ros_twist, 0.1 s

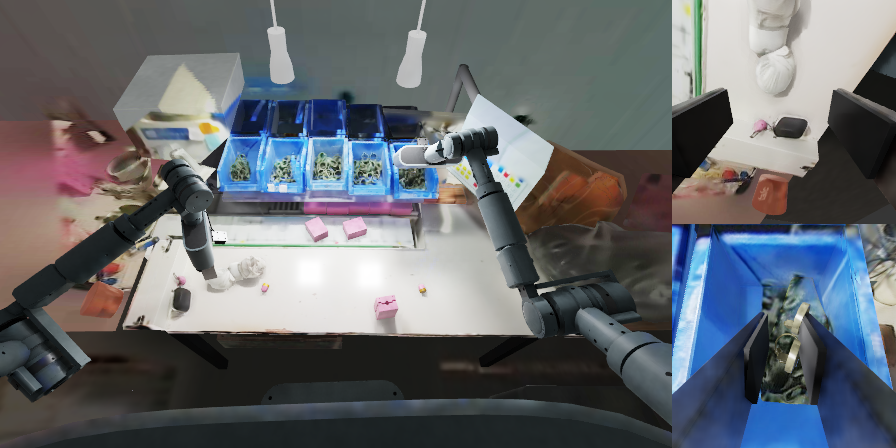R 769 -258 179, 64 -1 -77, -2 -100 0, 22. L 481 306 135, -4 13 -99, -95 -30 0, 77. Base. Head -2 54. Camera 77 -3 853, 58 -2 -82, -3 -100 0

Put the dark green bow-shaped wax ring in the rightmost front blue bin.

right_twist: {linear: {x: -0.006, y: 0.008, z: -0.006}, angular: {x: 0.00, y: 0.00, z: 0.00}}
right_gripper: {position: 0.034}
left_twist: {linear: {x: 0.000, y: 0.000, z: 0.000}, angular: {x: 0.00, y: 0.00, z: 0.00}}
left_gripper: {position: 0.076}
cmd_vel: {linear: {x: 0.000, y: 0.000}, angular: {z: 0.00}}
head: {pan: 0.00, tilt: 0.00}
